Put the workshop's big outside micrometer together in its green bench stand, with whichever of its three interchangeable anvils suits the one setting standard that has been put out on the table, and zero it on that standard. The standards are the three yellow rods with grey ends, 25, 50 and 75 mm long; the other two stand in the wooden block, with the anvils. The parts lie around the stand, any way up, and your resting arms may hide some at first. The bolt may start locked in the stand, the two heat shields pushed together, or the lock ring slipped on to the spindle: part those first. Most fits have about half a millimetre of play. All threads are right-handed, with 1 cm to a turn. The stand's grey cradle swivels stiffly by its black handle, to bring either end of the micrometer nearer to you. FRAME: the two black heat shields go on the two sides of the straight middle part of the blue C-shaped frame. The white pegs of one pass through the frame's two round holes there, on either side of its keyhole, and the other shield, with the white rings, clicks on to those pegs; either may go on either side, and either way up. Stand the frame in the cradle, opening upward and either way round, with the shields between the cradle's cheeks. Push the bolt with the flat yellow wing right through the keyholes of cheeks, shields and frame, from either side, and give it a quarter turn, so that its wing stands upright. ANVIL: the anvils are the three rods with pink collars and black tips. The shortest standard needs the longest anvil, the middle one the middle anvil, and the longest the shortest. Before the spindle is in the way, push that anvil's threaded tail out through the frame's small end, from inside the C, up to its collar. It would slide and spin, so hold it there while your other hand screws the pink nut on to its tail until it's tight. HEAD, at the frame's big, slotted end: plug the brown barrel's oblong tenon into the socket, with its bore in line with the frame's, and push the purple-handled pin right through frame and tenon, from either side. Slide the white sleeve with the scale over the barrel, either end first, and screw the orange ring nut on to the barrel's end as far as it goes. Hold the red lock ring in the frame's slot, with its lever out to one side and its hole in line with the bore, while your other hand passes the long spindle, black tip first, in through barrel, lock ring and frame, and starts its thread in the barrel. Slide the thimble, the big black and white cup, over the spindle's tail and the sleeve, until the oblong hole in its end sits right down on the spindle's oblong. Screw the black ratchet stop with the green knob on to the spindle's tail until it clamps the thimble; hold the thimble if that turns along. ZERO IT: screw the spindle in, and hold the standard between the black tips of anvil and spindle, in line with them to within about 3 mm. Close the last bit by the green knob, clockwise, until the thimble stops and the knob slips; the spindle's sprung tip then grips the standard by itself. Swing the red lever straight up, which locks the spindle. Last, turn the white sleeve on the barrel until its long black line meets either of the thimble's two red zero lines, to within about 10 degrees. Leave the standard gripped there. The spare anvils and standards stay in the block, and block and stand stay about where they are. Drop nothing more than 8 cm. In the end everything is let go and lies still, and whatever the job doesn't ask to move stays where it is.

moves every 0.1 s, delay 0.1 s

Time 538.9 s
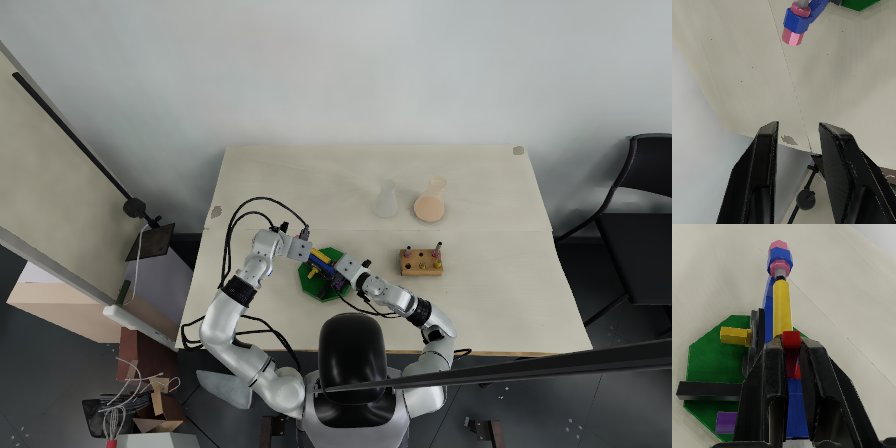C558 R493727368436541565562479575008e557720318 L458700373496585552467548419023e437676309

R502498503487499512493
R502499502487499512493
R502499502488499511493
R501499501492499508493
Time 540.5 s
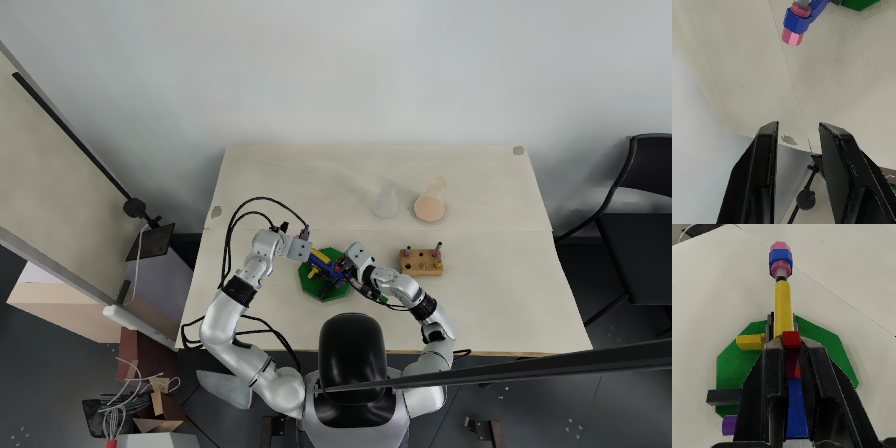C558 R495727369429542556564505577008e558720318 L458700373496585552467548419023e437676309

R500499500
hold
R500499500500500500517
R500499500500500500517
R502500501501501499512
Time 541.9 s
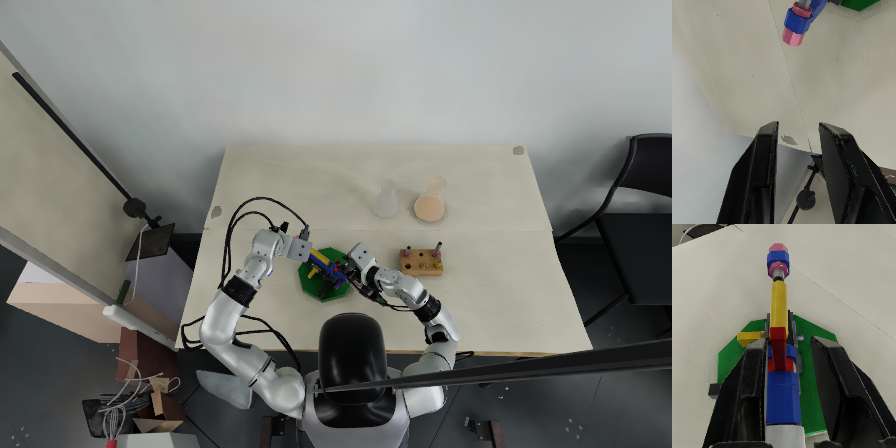C558 R497725368429542556563504577024e560720317 L458700373496585552467548419023e437676309

R505497493
R506498493
R506498493
R504499495
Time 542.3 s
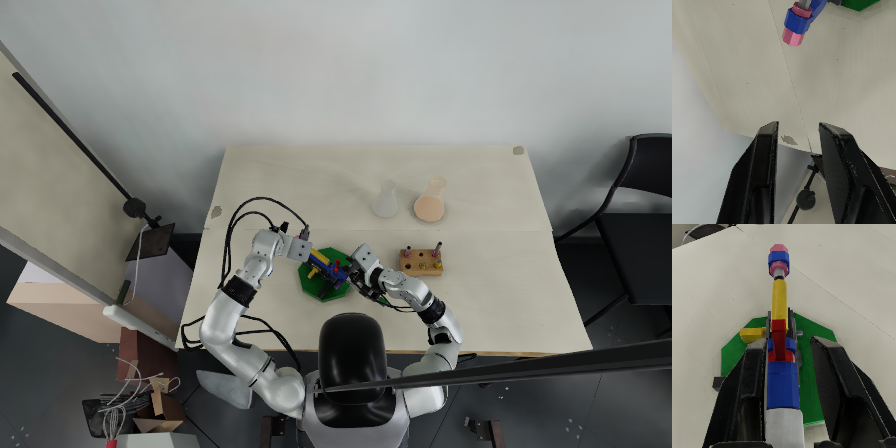C558 R499723366428541556563504577024e561720316 L458700373496585552467548419023e437676309

R501500497
R500502499
R500502499
R500502499
R500502499
R500502499
hold
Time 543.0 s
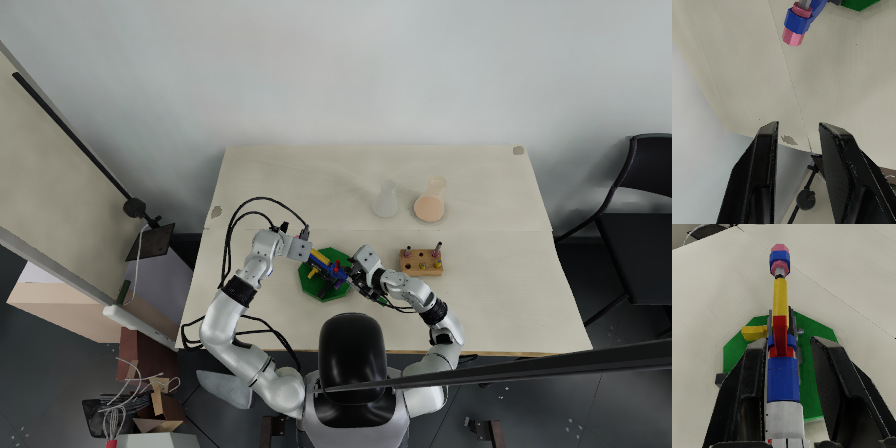C558 R500723365428541556563505577024e562720316 L458700373496585552467548419023e437676309

hold
hold
hold
R512495507 L511496495505502497518
R524489515 L522491490510503494518
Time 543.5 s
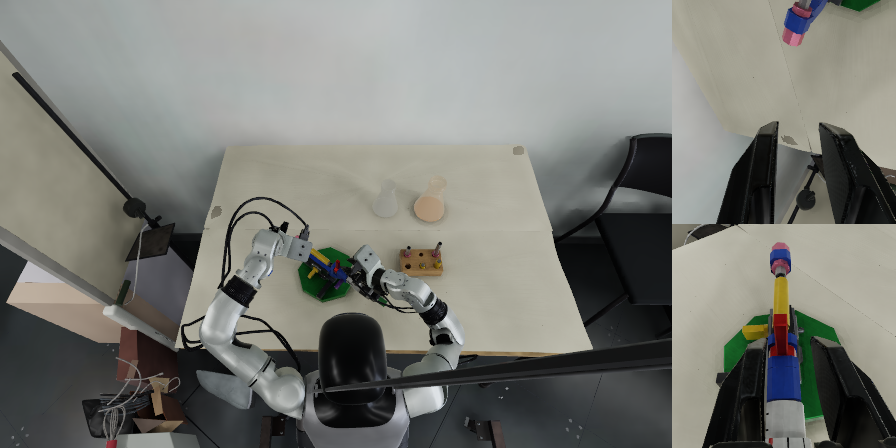C558 R500723365428542555563506577024e563719315 L459700372496585553467549419027e437676308

R525486517501501500500 L523490488511504493509
R526483519503502500500 L526495488511504493500
R528483519503502500500 L527501487512505492500
R526484518503502500500 L524503489511504493500
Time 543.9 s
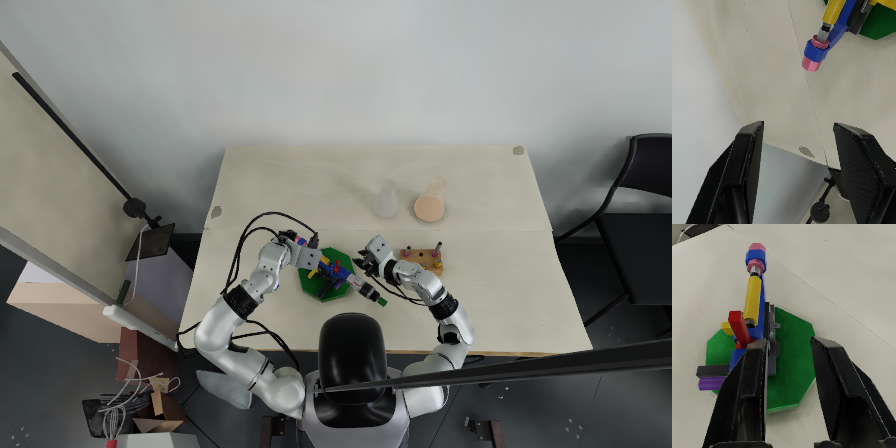C558 R509720371429543555564506577024e567714315 L467698369505577564467562428040e435676306

R526484519 L524509488511504493500
R528482520 L526512488512504492500
R527485518502502499500 L522512488511503493500
R515493511 L522515489512503493500
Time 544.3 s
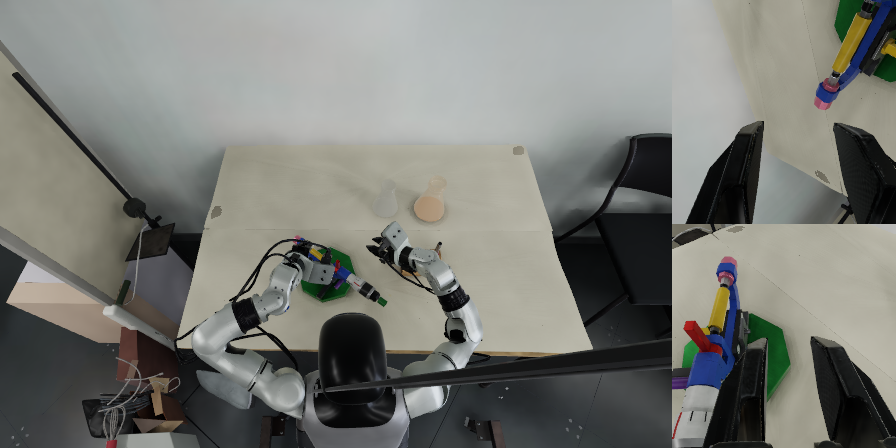C558 R518715377429542557565506576024e569709315 L477702365516567573469573440040e433678305

R505497504 L524519488513504493500
R501497502 L522519489511504494500
R500496502 L520519489511503494500
R500496502 L520522491512503493500
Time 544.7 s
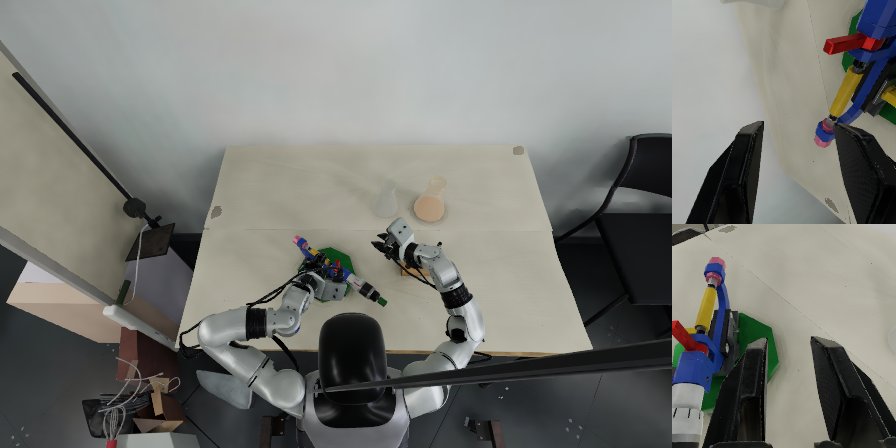C558 R521714379430542558566506575024e569707316 L486709361525555580472583451040e435682310

R500496502 L520524490512503493500
R500497501 L512535489508500496500
L511542488506500496500
L511532491508501496500
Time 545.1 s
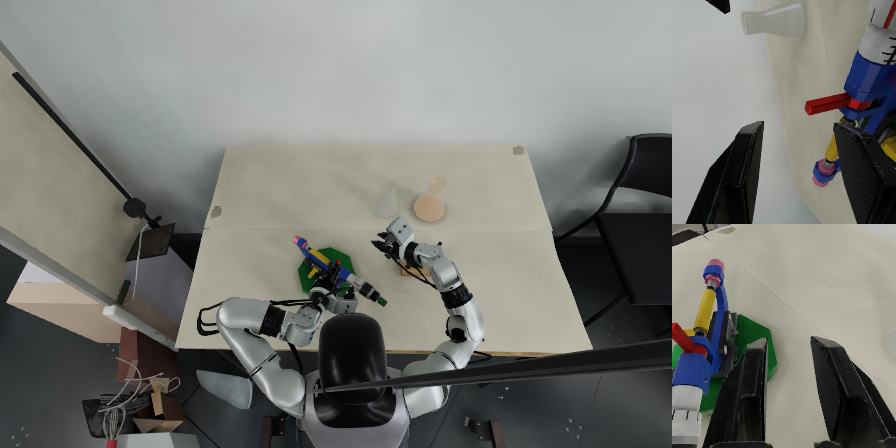C558 R521714379430542558566504575024e569707316 L495719357534541584477591465040e443685318

L507512497509500497500
L505508500508500498500
L505513498505501499500
L505518497504501499500
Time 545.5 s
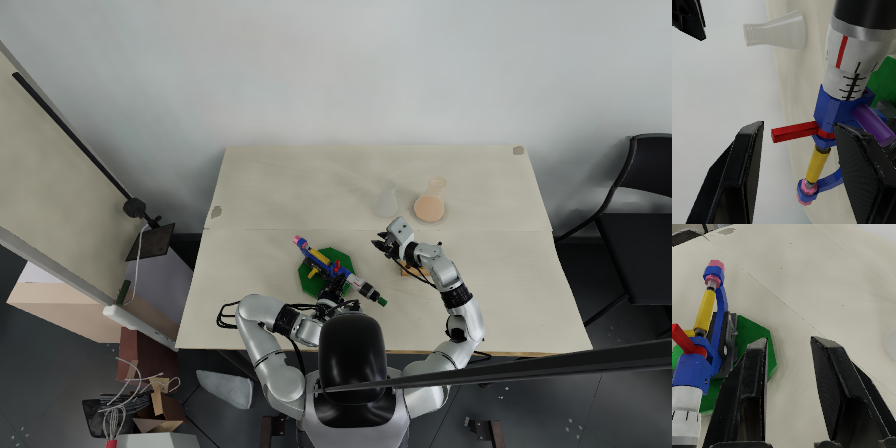C558 R521713379430542558566504575024e569707316 L499726355537533587481594473040e448699324

L504513498504501499500
L503511498503501499500
L503509498503501499500e505501502
L504509497e506500502
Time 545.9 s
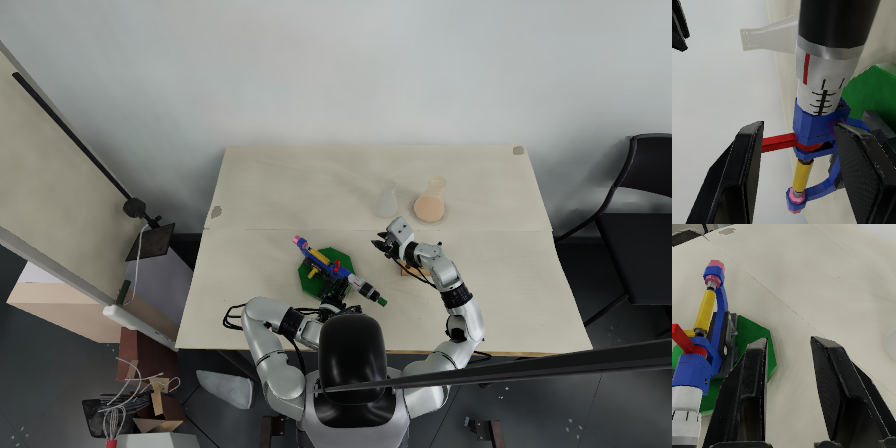C558 R521713379430542558566504575024e569707316 L500730355538529588481596477040e450704324

L502511497500500500500
L502511496500501499500
L502510496
L502506497
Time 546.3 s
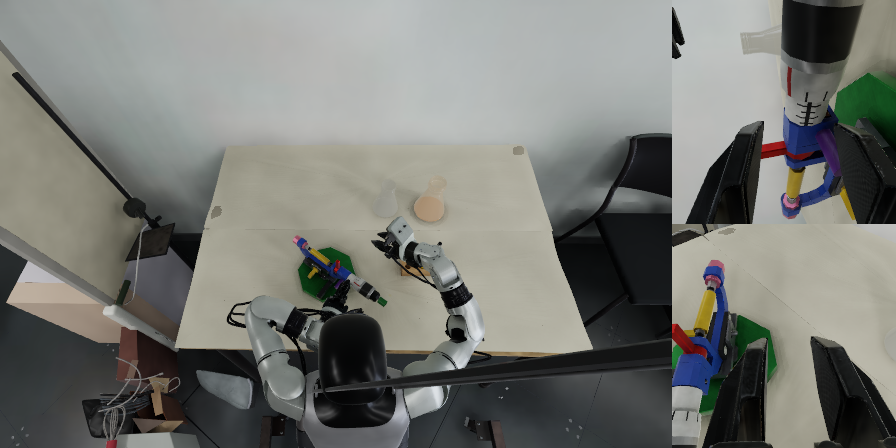C558 R521713379430542558566504575024e569707316 L502733354538527588482596478040e452704325

L500503498
L500502499
L500502498
L500501499
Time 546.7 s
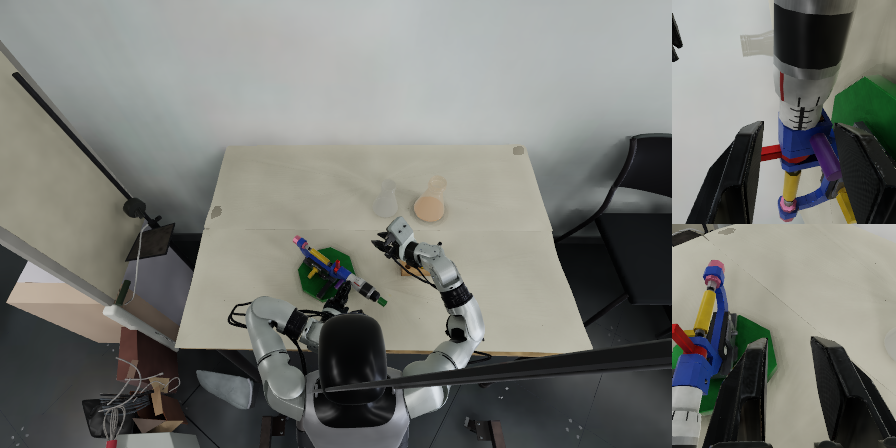C558 R521713379430542558566504575024e569707316 L502734354539526588483596479040e452705325

L500501498
hold
hold
hold
hold
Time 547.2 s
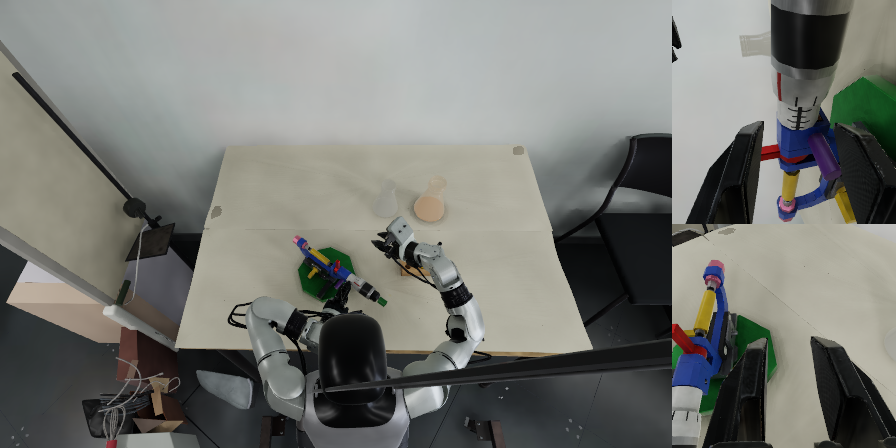C558 R521713379430542558566504575024e569707316 L502734354539527588483596479040e452705325

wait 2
L503502507499500501500
L505503512498500502500
L506504514
L505505512498499502500
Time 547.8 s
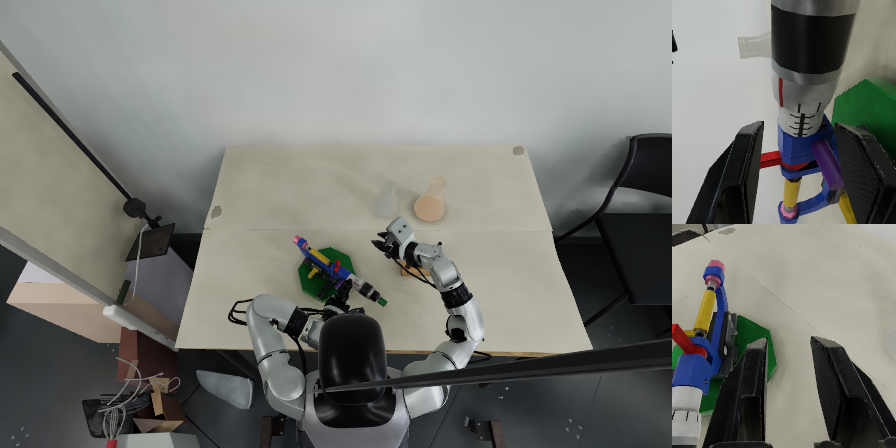C558 R521713379430542558566504575024e569707316 L503735356539528588481596478040e453703326

L504504510
L503502509499499501500
L503501508e506488502
L503501508e506488502
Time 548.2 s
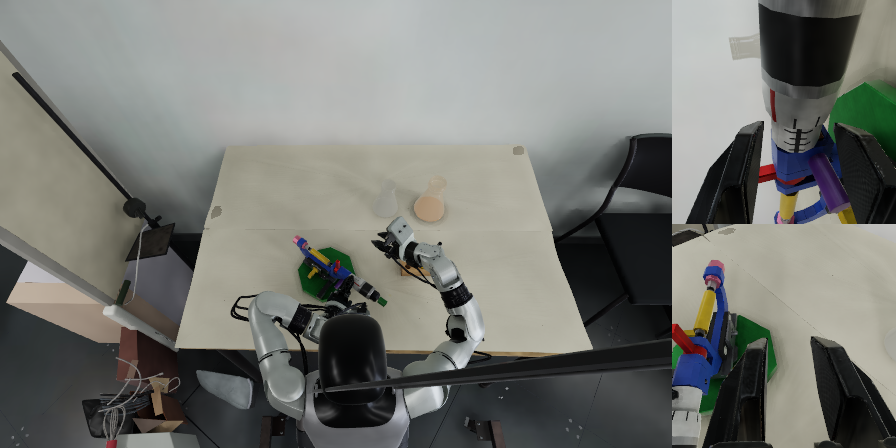C558 R521713379430542558566504575024e569707316 L504736359538530587480595476040e455700327

L501503506
L499503505
L500500503
L501498503
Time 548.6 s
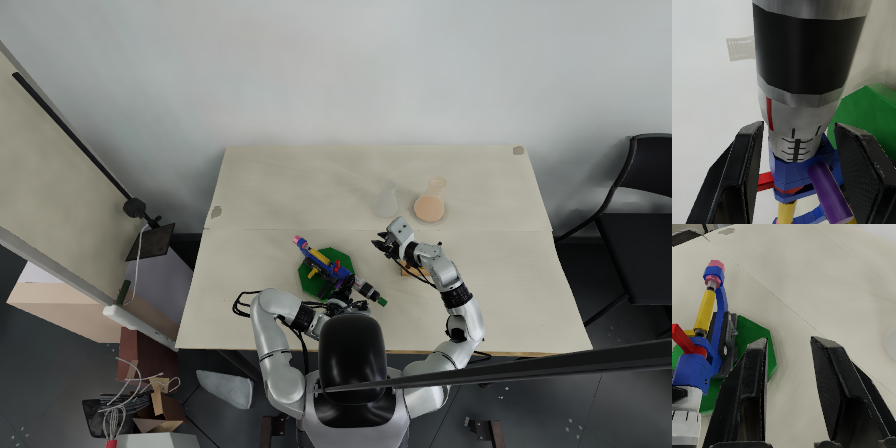C558 R521713379430542558566504575024e569707316 L505737360538531587480595475040e456698327

L501498502500500500460
L501498502500500500460
L500500501500500500472
L500500501500500500472
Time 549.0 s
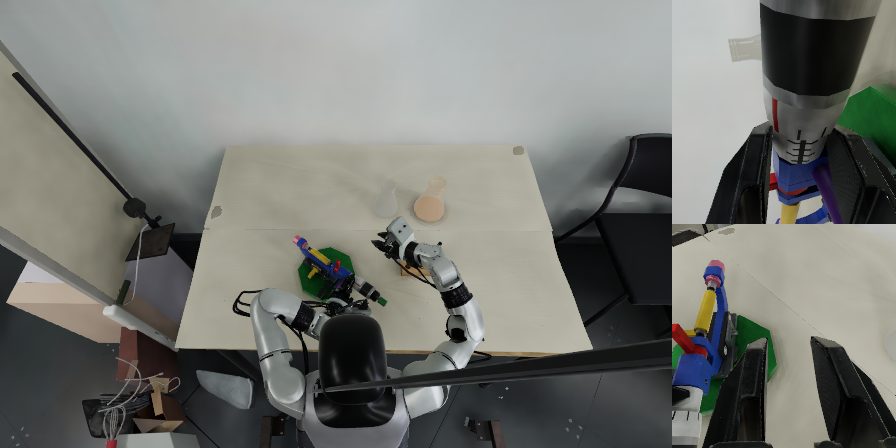C558 R521713379430542558566504575024e569707316 L505736361538531587480595475029e456697327

L500500501500500500472
L500500501495500505490
L499501500490500509490
L498502499486499512490
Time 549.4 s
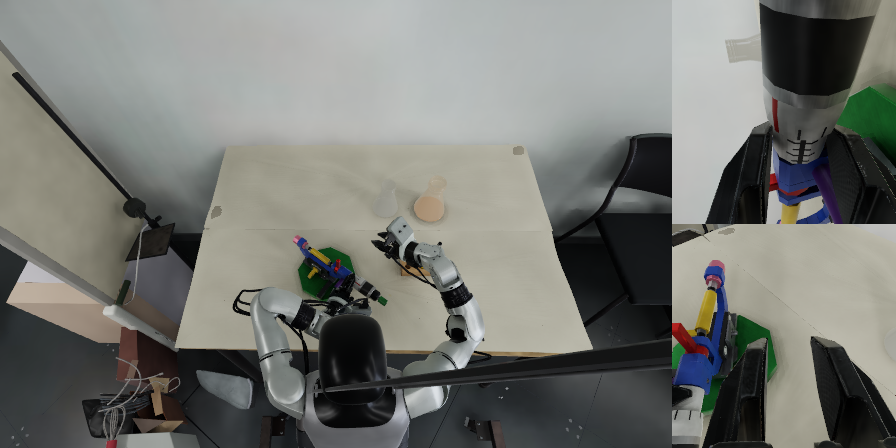C558 R521713379430542558566504575024e569707316 L505736361538535586477593472029e457695327

L498502498485499513490
L498503498485499513490
L498503498485500512490
L498503498485500512490
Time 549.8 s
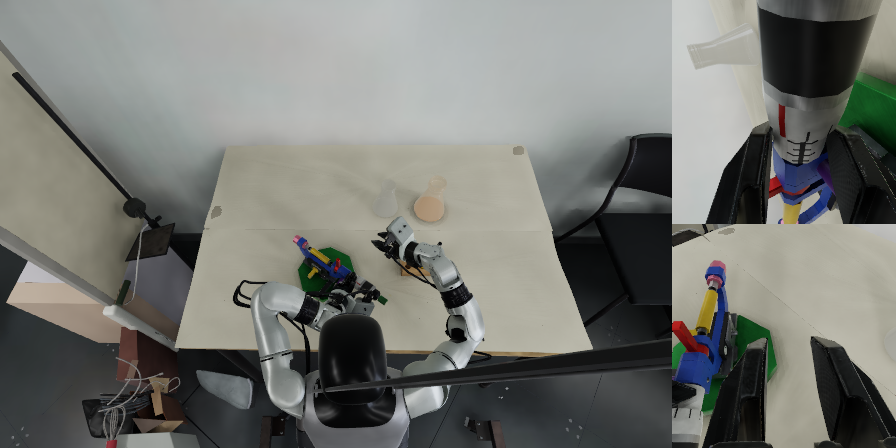C558 R521713379430542558566504575024e569707316 L505736361531554578465583456029e460685326

L498503498485500513490
L498503499485499513490
L499504499485499513490
L499503499484499512490
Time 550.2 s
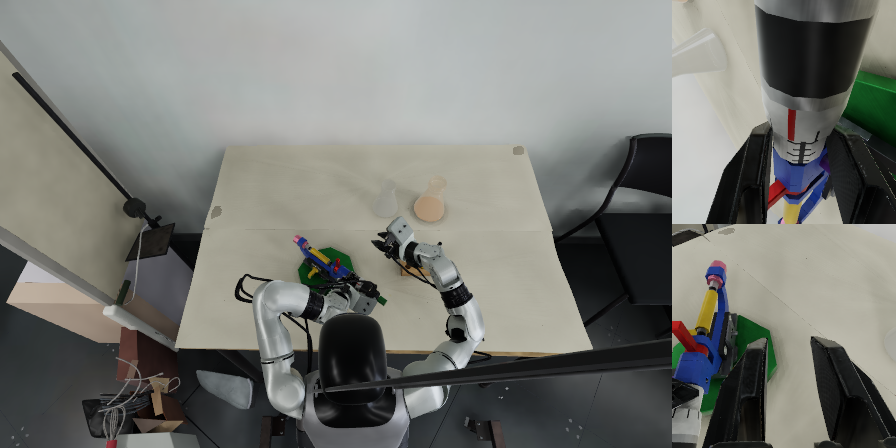C558 R521713379430542558566504575024e569707316 L505736361521571567453568443029e463676324

L498502499484499512490
L498502499484499512490
L498502498484499513490
L498502498489499508490
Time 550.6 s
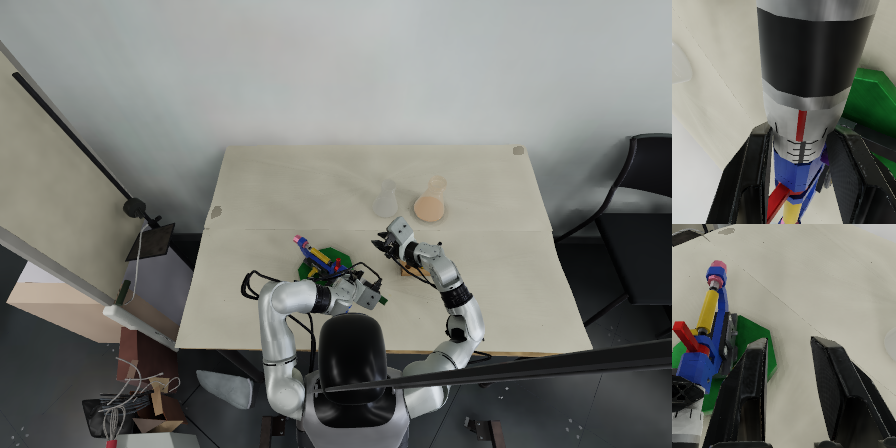C558 R521713379430542558566504575024e569707316 L505737361510584553445549433029e468672322

L498502499494499504490
L498501499
L498501499
L498501499
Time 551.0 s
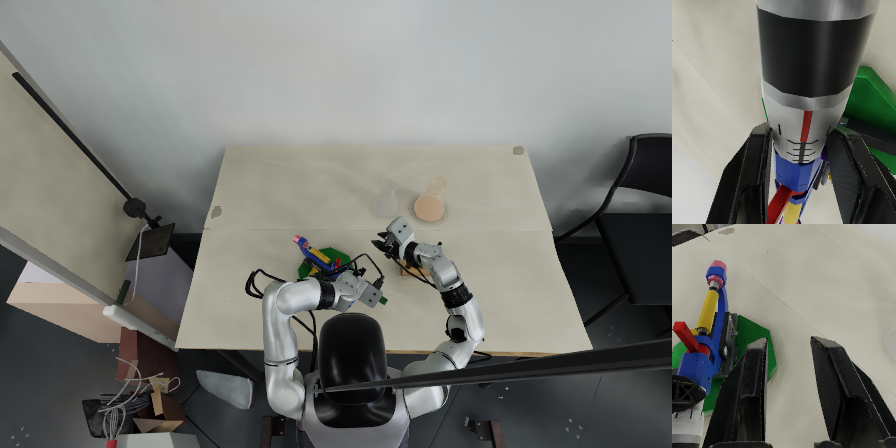C558 R521713379430542558566504575024e569707316 L505737361506588548443542430029e470671321

L498501499
L498501499
L498501499
L498501499
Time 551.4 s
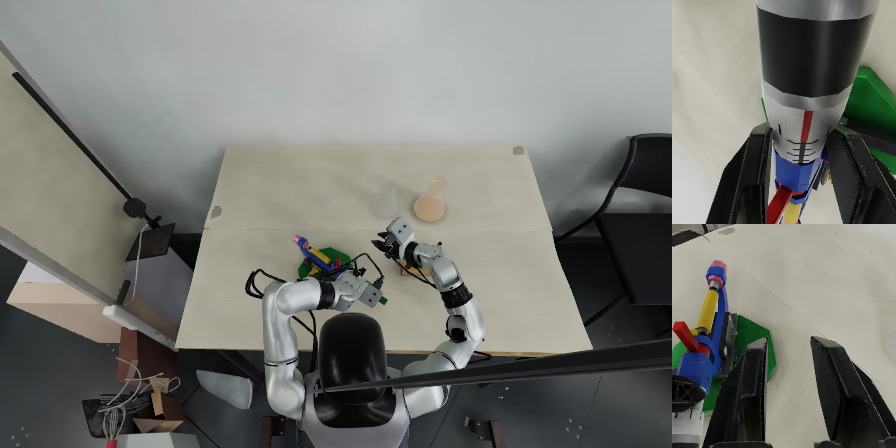C558 R521713379430542558566504575024e569707316 L505737361506588548442542430029e470671321

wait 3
L499501500500500500514
L499501499500500500513
L500500500500500500510
L503497505503500498500
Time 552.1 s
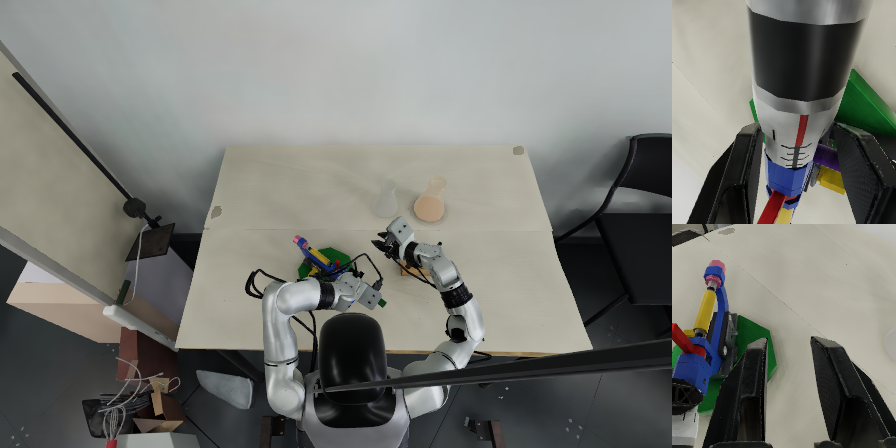C558 R521713379430542558566504575024e569707316 L504738359504590544442538428039e470671321

L502497504503500499500
L502497504
L501491498
L501484493
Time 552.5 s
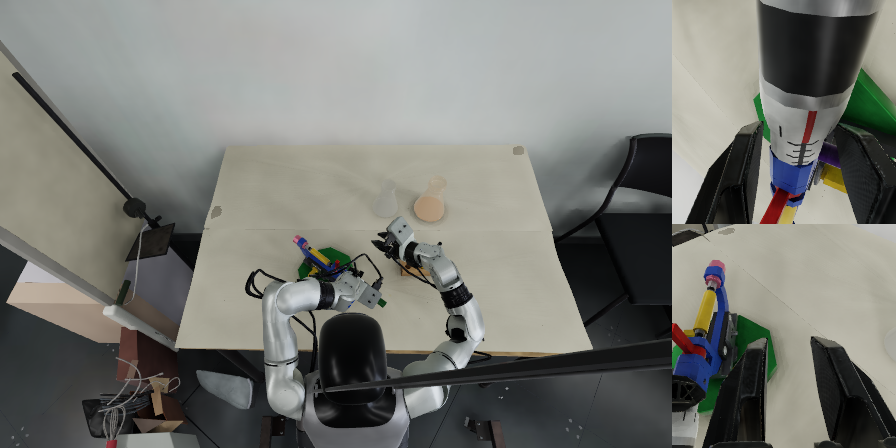C558 R521713379430542558566504575024e569707316 L504737360504589546443540428040e469670321

L500480488
L499481485
L499489489
L499496494
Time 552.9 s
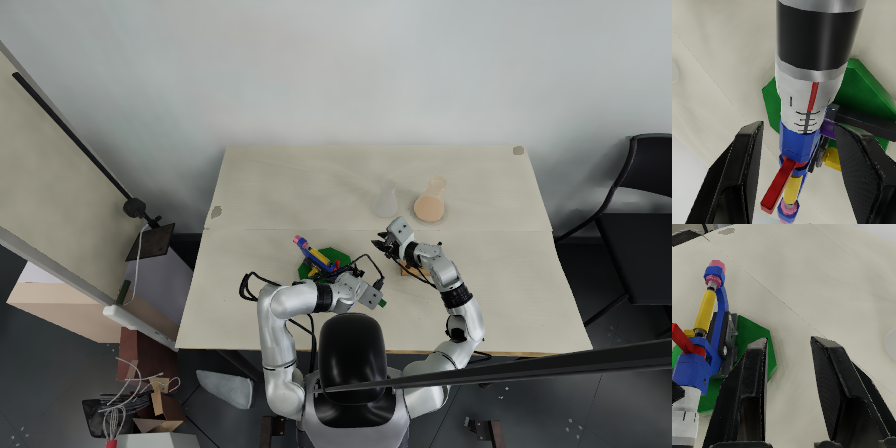C558 R521713379430542558566504575024e569707316 L504731357505588547443541429040e468666318

L500500497
hold
hold
L499500493499495494500
L498500488499490488500
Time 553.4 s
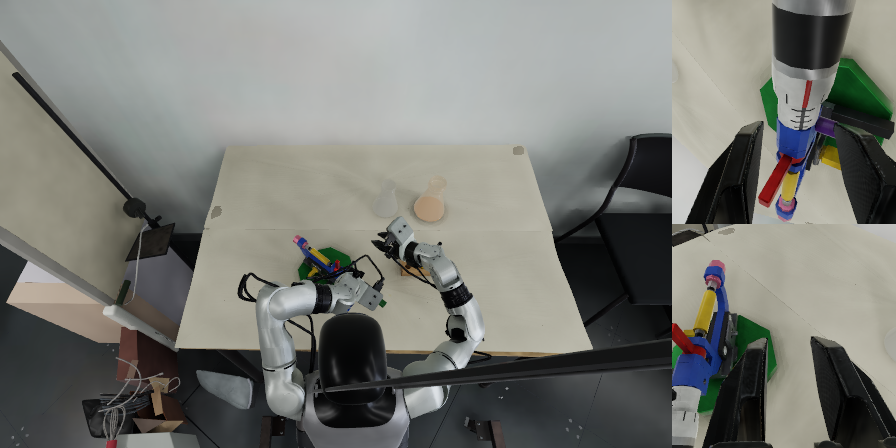C558 R521713379430542558566504575024e569707316 L504730356505588547444541428040e467666317

L495501487498486484500
L494502488497486484500
L491501493497486484500
L490501496498486485500
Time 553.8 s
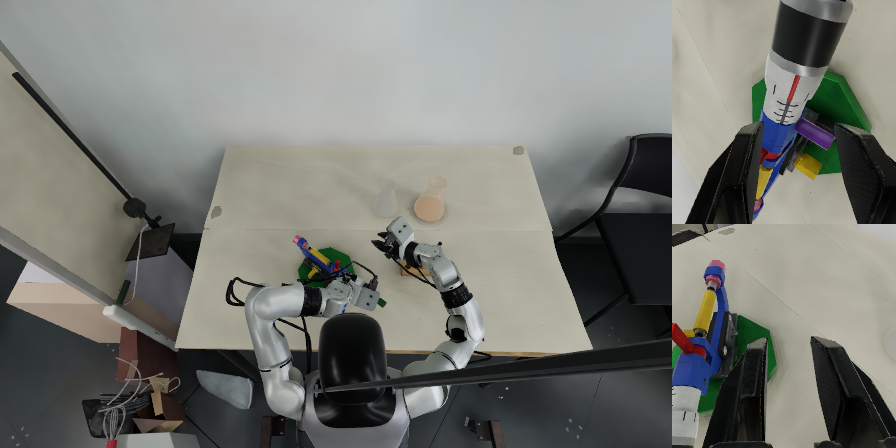C558 R521713379430542558566504575024e569707316 L502730353514587547465549420040e461667318

L488502501498486485500
L487503503498487484500
L486502507498487483500
L487502508498487483500
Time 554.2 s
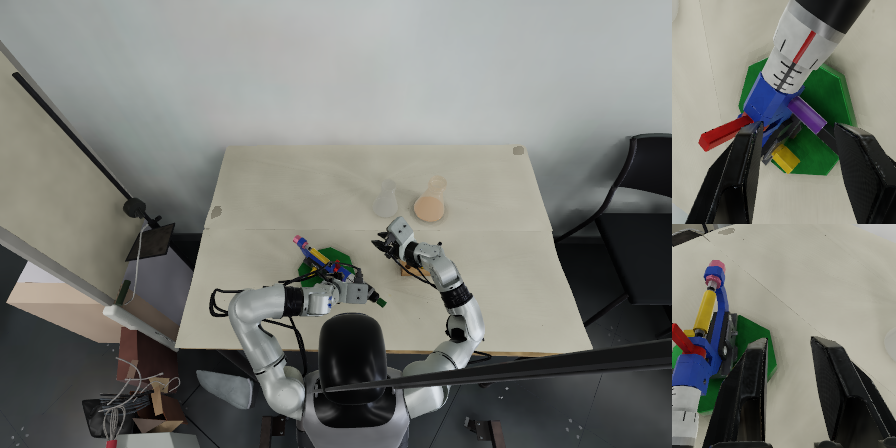C558 R521713379430542558566504575024e569707316 L496730354521584550492552415040e451671317

L487503510499487483500
L486505511499488484500
L485506513499488484500
L484507514499488484500
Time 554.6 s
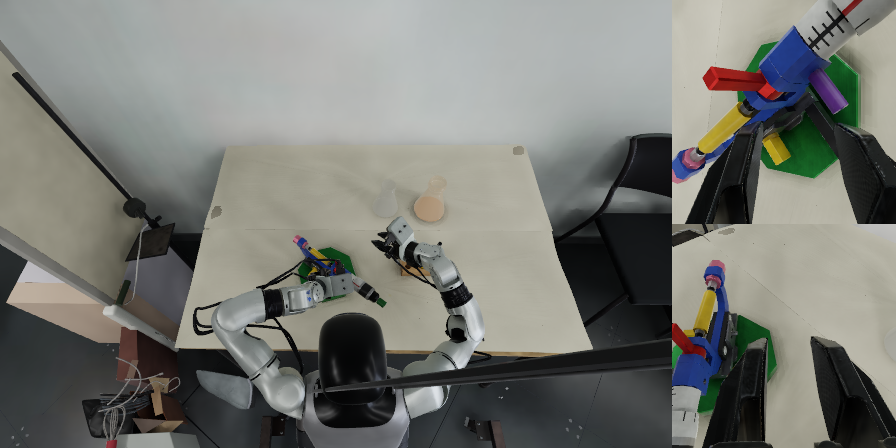C558 R521713379430542558566504575024e569707316 L489732358528580553518550415040e442677314

L484508516500487483500
L484509516500487483500
L485511515500487483500
L485512515500487483500
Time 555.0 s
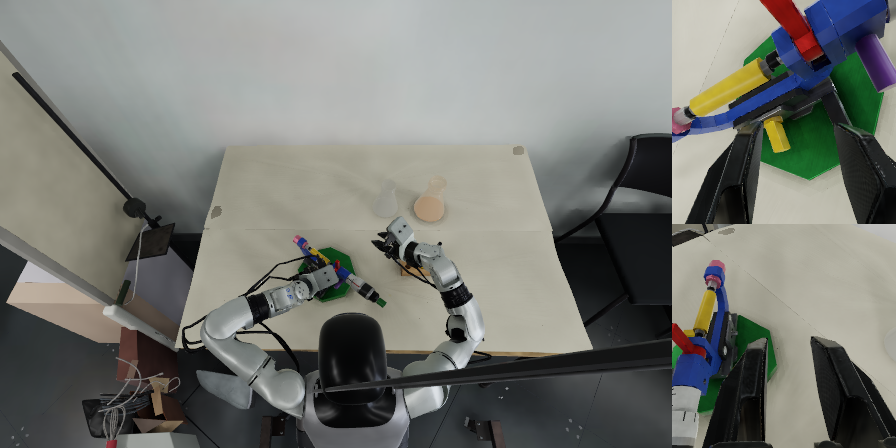C558 R521713379430542558566504575024e569707316 L482736362533575557542542420040e435682310

L487513512500487484479
L490512509501489485480
L493510506501492488489
L496509504501493490500
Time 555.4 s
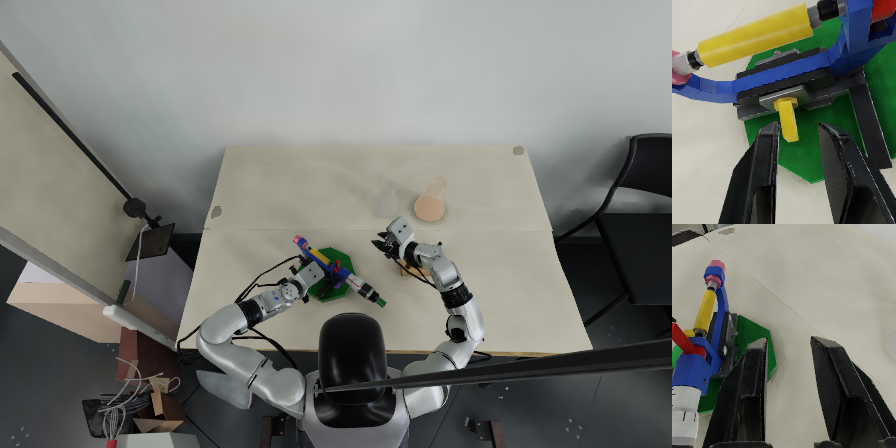C558 R521713379430542558566504575024e569707316 L476742366536569563561533428021e432688308

L497507503501494492500
L499505502500496494500
L500504501500497495500
L500505500500497495500
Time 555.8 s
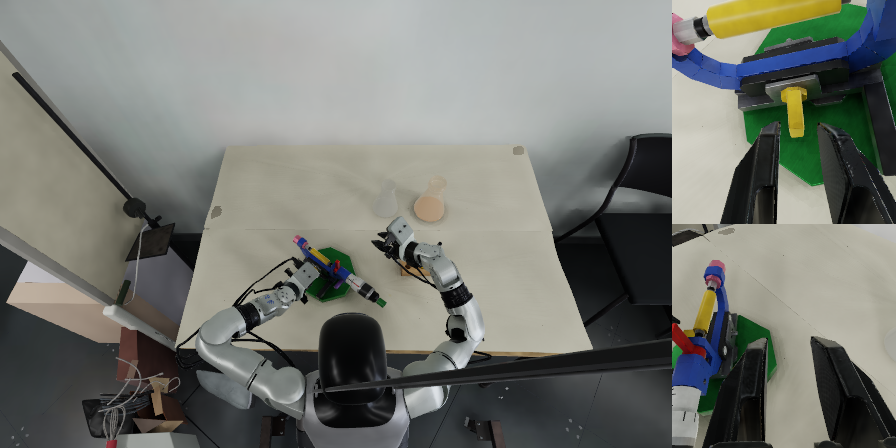C558 R521713379430542558566504575024e569707316 L474745367537565566569528433021e431690307

L501506499500498495500
L501505499500498495500
L500506499500497495500
L500505499500497496500
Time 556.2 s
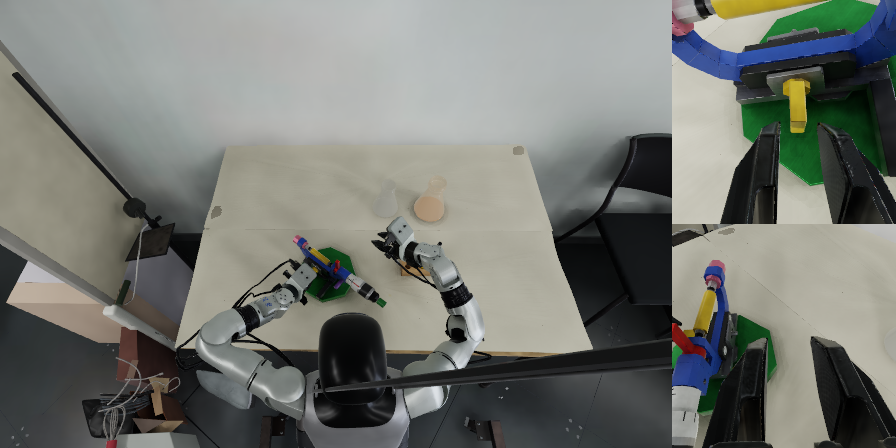C558 R521713379430542558566504575024e569707316 L473747367538564567572525436020e430692307

L501502499500498497500
L503500499
L503501498
L503501498
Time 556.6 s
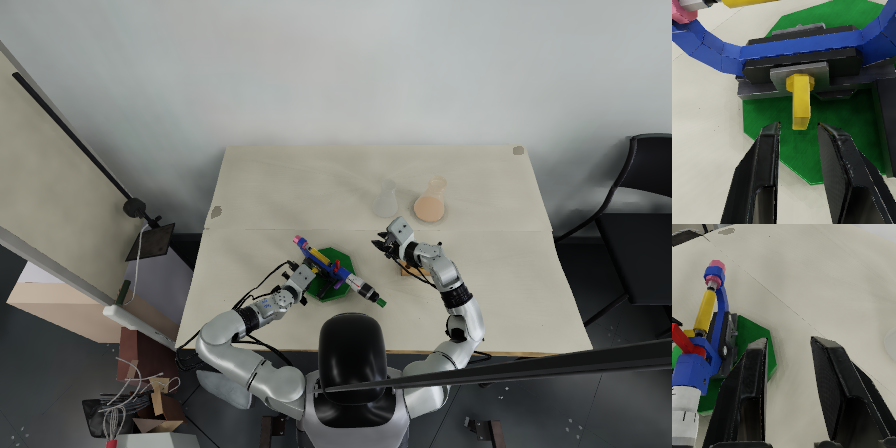C558 R521713379430542558566504575024e569707316 L472748367537563568574524438020e430693307

L503501498
L503500499
L503500499
L502500500
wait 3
Le495513494
Le492526489
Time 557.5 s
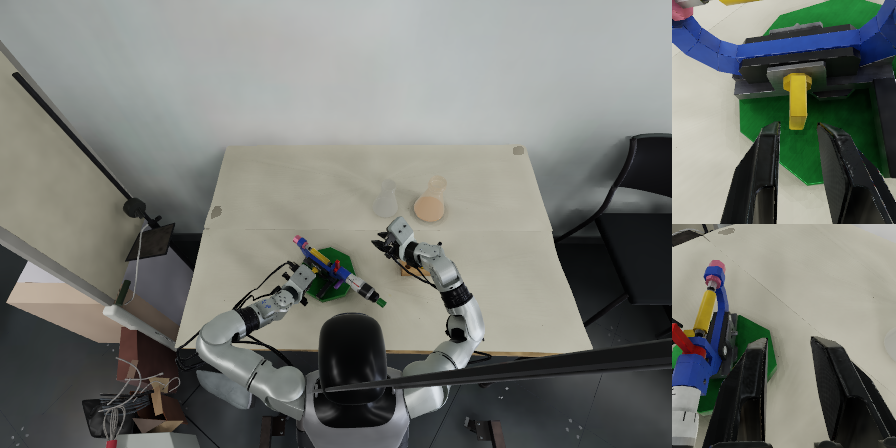C558 R521713379430542558566504575024e569707316 L473749366538563568575522438020e430694306

L500493504e492534486
L502484509505501501500e495535487
L500485508505501501500e498532490
L493490507504499502500
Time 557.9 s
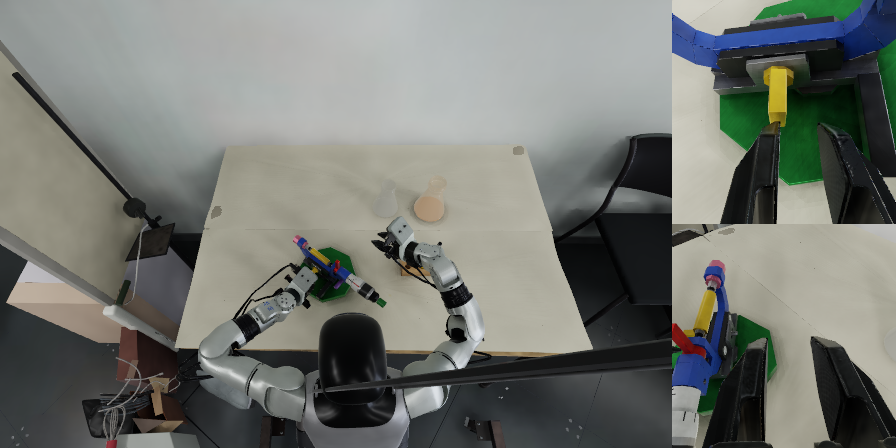C558 R521713379430542558566504575024e569707316 L475750365540564566574519436020e428704303

L492495504502498502500
L495499501
L494507496498498501500
L493509495497499502500
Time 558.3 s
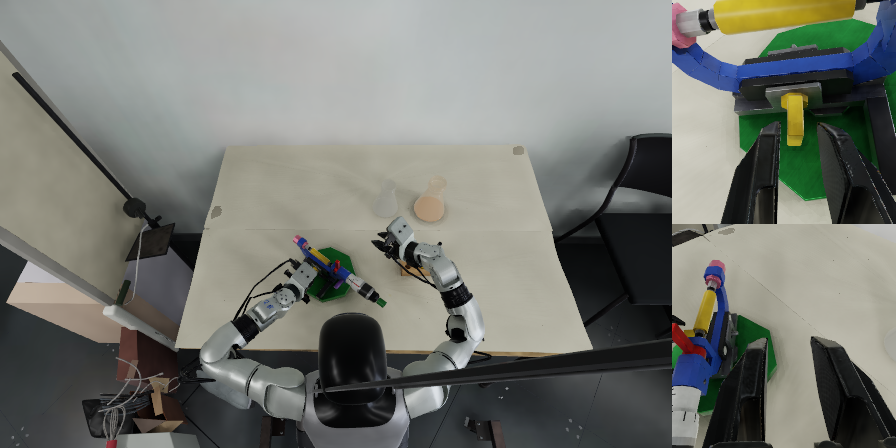C558 R521713379430542558566504575024e569707316 L475747368540561569574523437020e428707302

L494506497
L497503499
L498502499
hold
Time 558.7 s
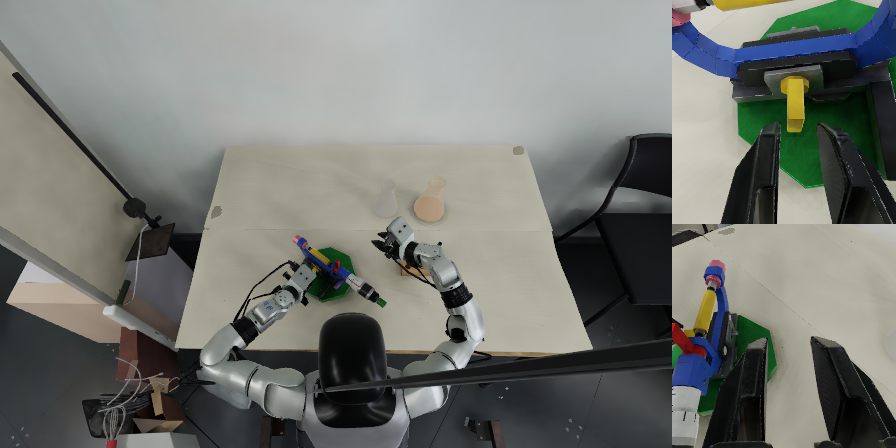C558 R521713379430542558566504575024e569707316 L473748367539562568574523437020e428709302

hold
hold
hold
L502504504499500499500
L504507508498500498500
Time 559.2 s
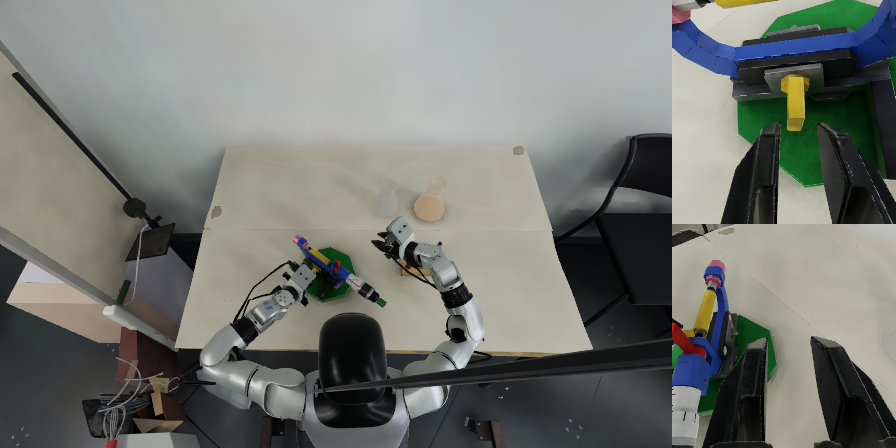C558 R521713379430542558566504575024e569707316 L473748367539563568574522437020e428709302

L504508511
L502506507
L501505506
L502504506500500500500
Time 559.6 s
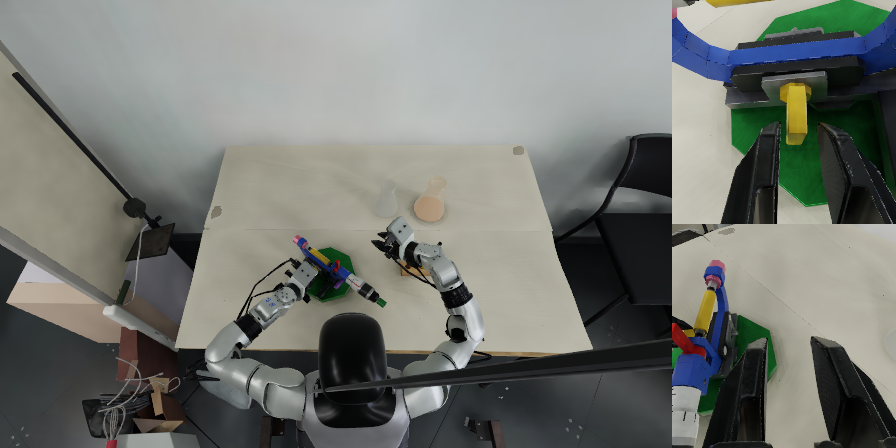C558 R521713379430542558566504575024e569707316 L475751369540563567575520437020e430711304

L504505507
L503505507
L504504507500500499500
L503502505
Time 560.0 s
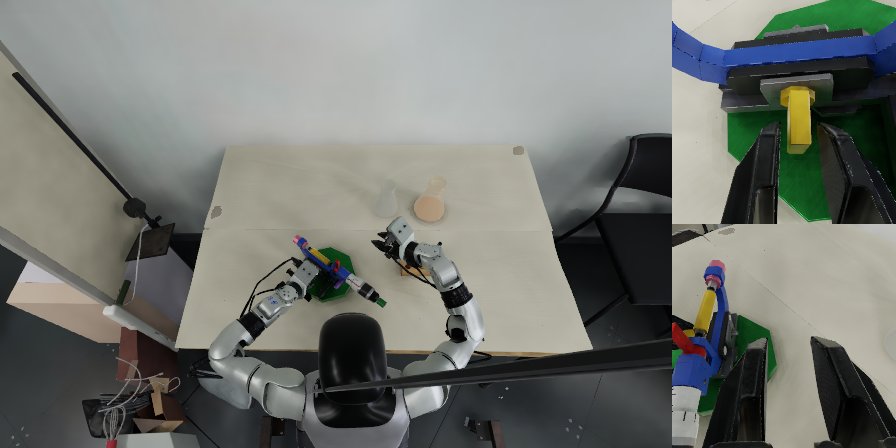C558 R521713379430542558566504575024e569707316 L475753371540563566575519437020e431713305

L502500503500500500479
L501499502500500500480
L502499501500501500491
L502499501501501500491
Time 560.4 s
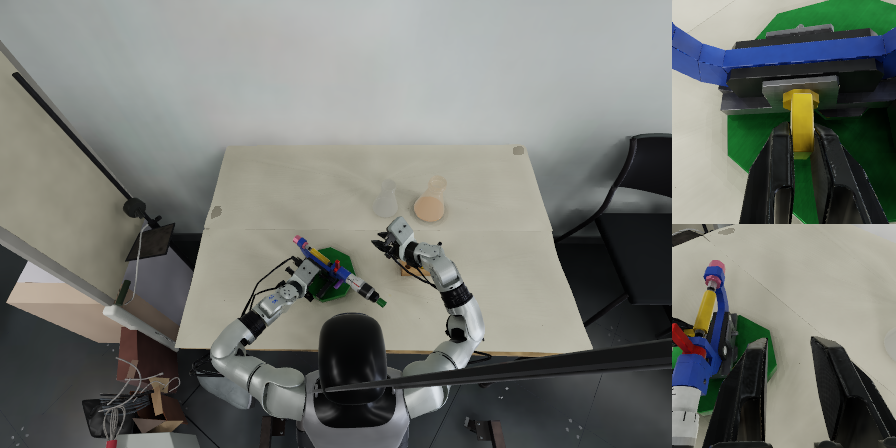C558 R521713379430542558566504575024e569707316 L475753372540564566575519437010e431713306

L502499501501500500491
L502499501497500495491
L503499500493500490491
L503499500490500487491
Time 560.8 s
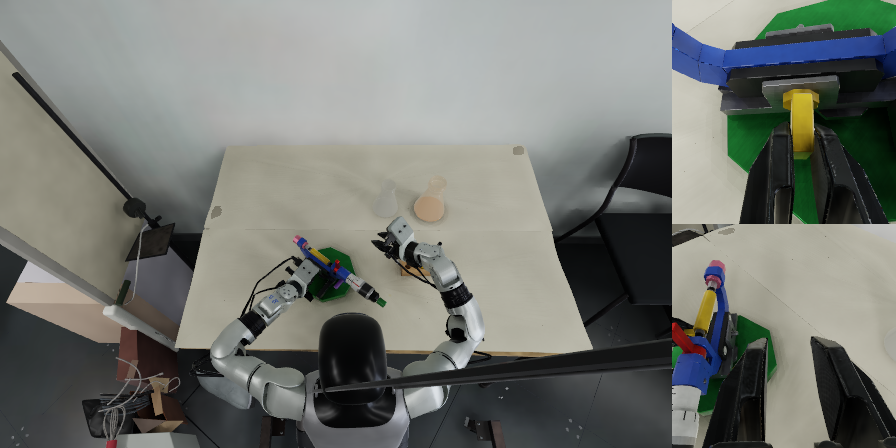C558 R521713379430542558566504575024e569707316 L475753372541564565576516437010e431713306

L503499500489500486491
L503499501493500491491
L502499501497500495491
L502499501499500498514
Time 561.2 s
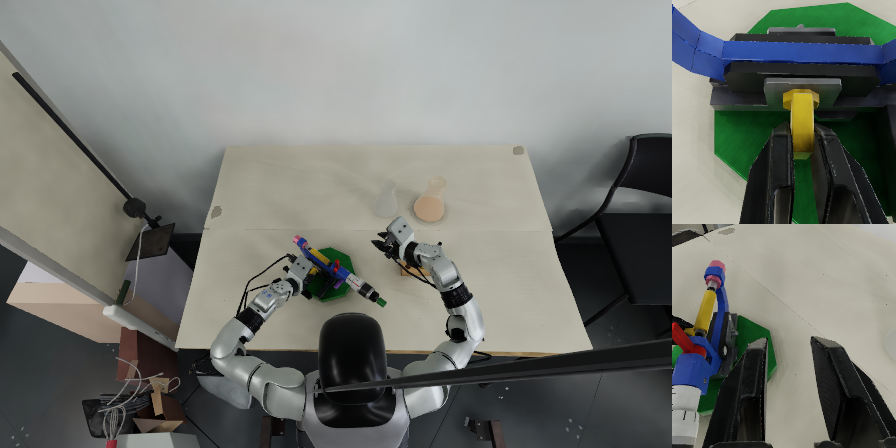C558 R521713379430542558566504575024e569707316 L476754372549564558576500436010e431713306

L502498501500500499509
L502498501500500499505
L501498501
hold
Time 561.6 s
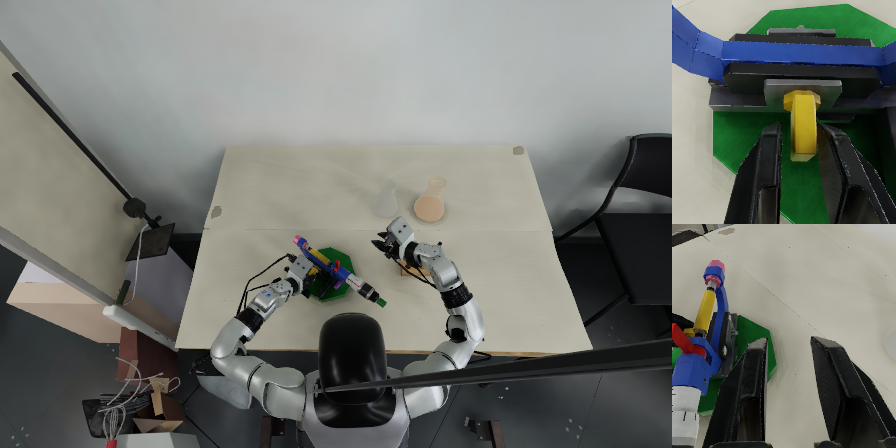C558 R521713379430542558566504575024e569707316 L476754372550564558577499436018e431713306

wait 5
L493491492500500500505
L486483485500500500505
L483476478
L484476476
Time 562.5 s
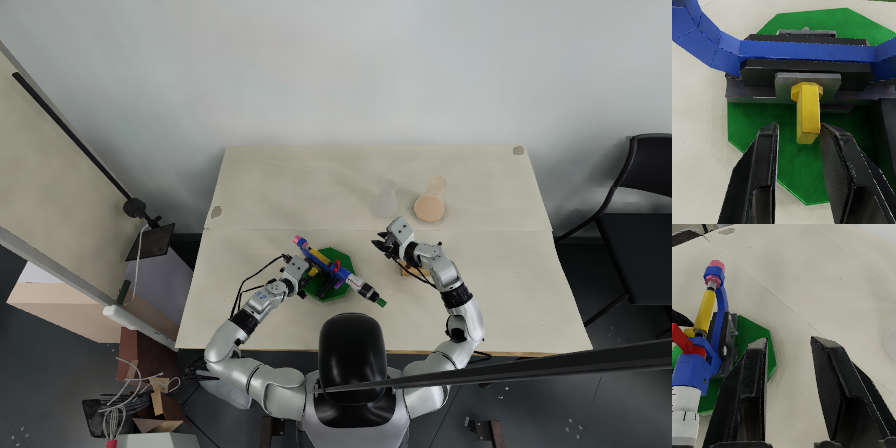C558 R521713379430542558566504575024e569707316 L472749369549564559577499436022e429709303

L492485483
L500493492
L503499498
hold
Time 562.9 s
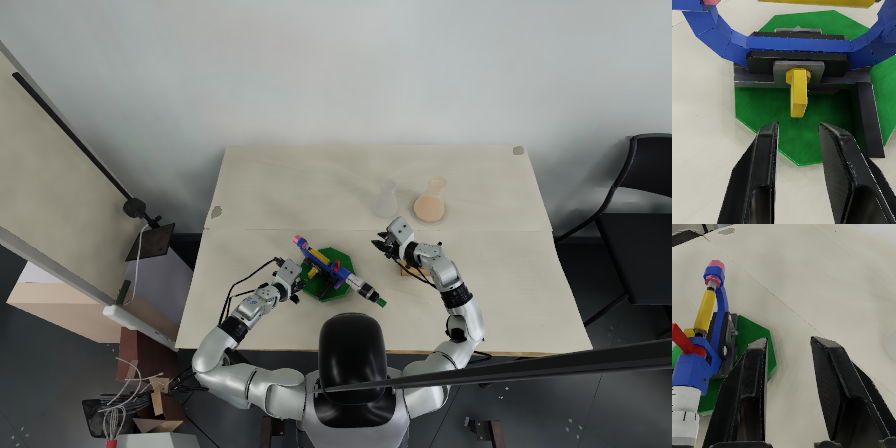C558 R521713379430542558566504575024e569707316 L470744364550564559576499436022e426704298

hold
hold
L499501499
hold
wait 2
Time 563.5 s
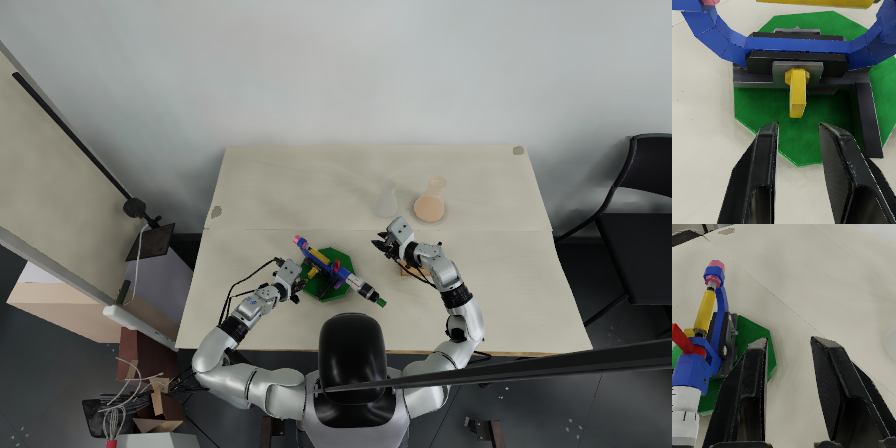C558 R521713379430542558566504575024e569707316 L470744364550563559577499436022e426704298

hold
hold
hold
hold
